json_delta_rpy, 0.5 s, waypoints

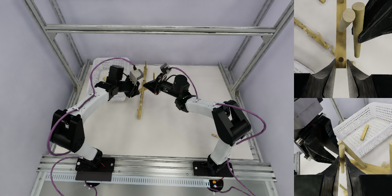R 366 53 249, 44 90 4, 84 -39 -38, 8. L 363 100 191, 47 -68 -56, -82 -57 0, 18. Camera -181 15 928, 56 3 -83, 4 -100 -1

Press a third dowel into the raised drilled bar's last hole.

{"right": {"position": {"x": 5.9, "y": 6.3, "z": 23.9}, "rotation": {"roll": 3.0, "pitch": -3.1, "yaw": -1.2}, "grip": 0.00}, "left": {"grip": 0.00}}
